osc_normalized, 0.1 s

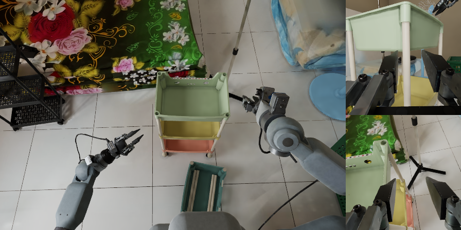R 533 -229 710, 76 6 -65, -4 -99 -14, 40. L 455 214 543, 49 -82 30, -86 -51 0, 30. Camera 79 52 1532, 42 1 -91, -1 -100 -2

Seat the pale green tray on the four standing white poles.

[0.000, 0.000, 0.000, 0.000, 0.000, 0.000, 0.20, 0.000, 0.000, 0.000, 0.000, 0.000, 0.000, 0.40]
